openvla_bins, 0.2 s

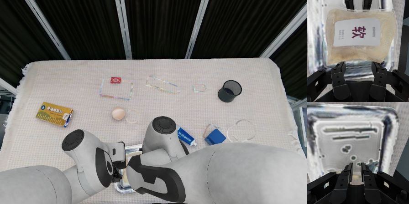R -25 265 772, -17 61 77, 18 79 -59, 17. L -141 282 766, 25 55 80, 14 80 -59, 51. Camera 857, 1 -41 -91

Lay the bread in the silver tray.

128 130 132 128 128 128 50 128 130 132 128 128 128 153
